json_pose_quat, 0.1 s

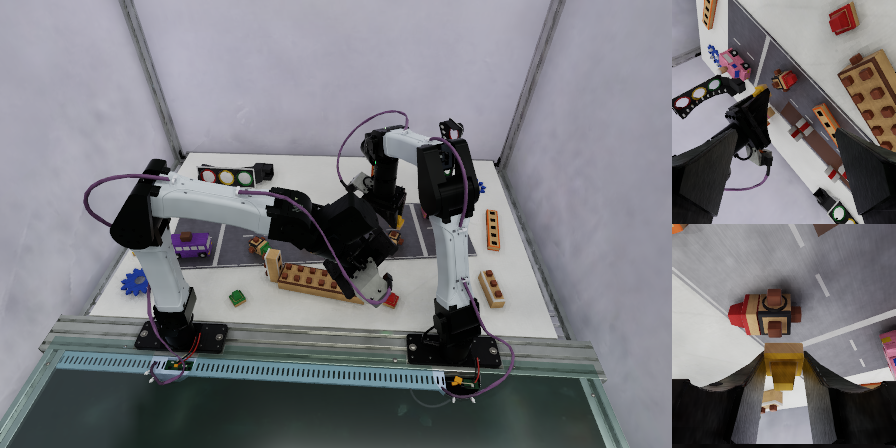R 340 -186 80, 0 -1 -100, 91 -42 1, 31. L 107 -112 199, 33 -60 -73, -37 63 -69, 88. Camera -459 -83 819, 72 5 -69, 6 -100 -1
{"right": {"position": [0.340, -0.186, 0.080], "rotation": [0.004, 0.844, 0.536, -0.001], "gripper": 0.031}, "left": {"position": [0.107, -0.112, 0.199], "rotation": [0.091, -0.240, 0.898, -0.358], "gripper": 0.088}}

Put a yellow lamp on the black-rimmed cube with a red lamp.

{"right": {"position": [0.337, -0.180, 0.079], "rotation": [-0.006, 0.840, 0.543, -0.001], "gripper": 0.000}, "left": {"position": [0.107, -0.119, 0.208], "rotation": [0.102, -0.240, 0.893, -0.368]}}
